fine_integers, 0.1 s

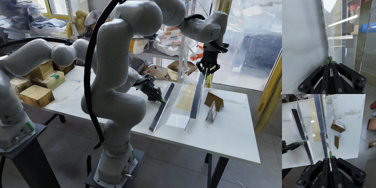R 490 -645 253, 0 0 -100, -6 -100 0, 4. L 490 -407 26, -5 -83 -56, -4 -55 83, 6. Camera -494 -577 775, 78 25 -57, 31 -95 0
49009,-64498,25283,-31389,930,8,389,49037,-40746,2570,21588,-702,-376,563

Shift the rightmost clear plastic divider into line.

49010,-64495,25287,-31398,950,10,8,48935,-40160,2044,22118,-716,-374,2063
